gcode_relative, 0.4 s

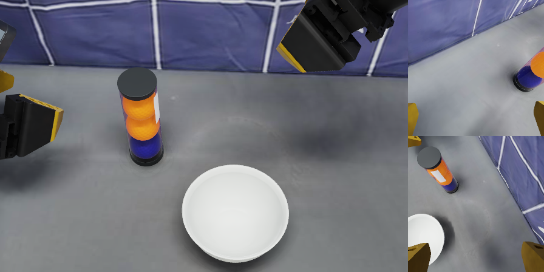R 415 -51 205, 24 60 -77, 89 -45 -7, 72. L 422 245 87, 55 -65 -52, -67 -72 19, 93. Camera 7 49 583, 59 -1 -81, -1 -100 0

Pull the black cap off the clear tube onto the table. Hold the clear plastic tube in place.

T1 G91 G1 X-18.6 Y75.2 Z-30.0 A3.0 B-2.2 C12.7 S65.3
T2 G91 G1 X-36.4 Y-31.2 Z-32.7 A-3.7 B-9.2 C-11.5 S93.0
